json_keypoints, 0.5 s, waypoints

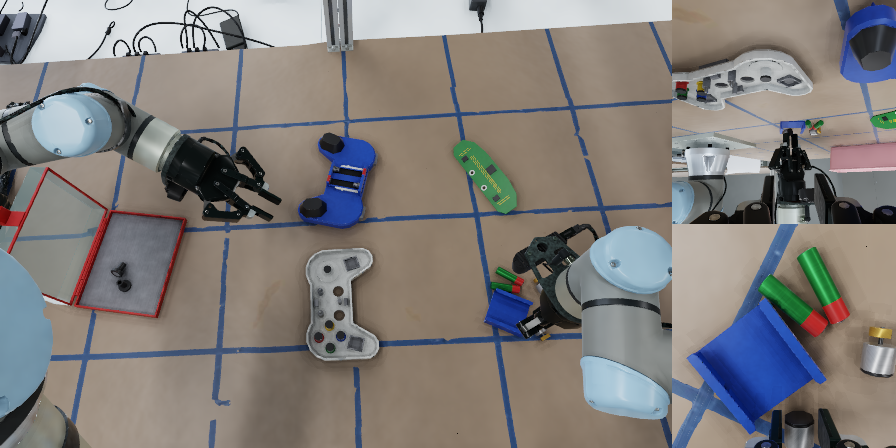R 336 -314 27, 1 0 -100, 45 -89 0, 27. L 514 124 154, -37 -82 -44, 91 -42 1, 30. Camera 171 -12 823, 42 4 -91, -3 -100 -6
{"right": {"points": [335.2, -314.0, 147.2, 325.5, -293.1, 27.1, 346.4, -335.0, 27.3]}, "left": {"points": [558.8, 222.7, 206.5, 536.8, 114.1, 154.4, 491.6, 134.7, 154.0]}}

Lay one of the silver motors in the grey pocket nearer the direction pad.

{"right": {"points": [335.2, -314.0, 140.3, 325.1, -293.1, 20.3, 345.7, -334.7, 20.3]}, "left": {"points": [559.3, 222.3, 206.3, 536.8, 113.8, 154.0, 491.7, 134.5, 154.1]}}
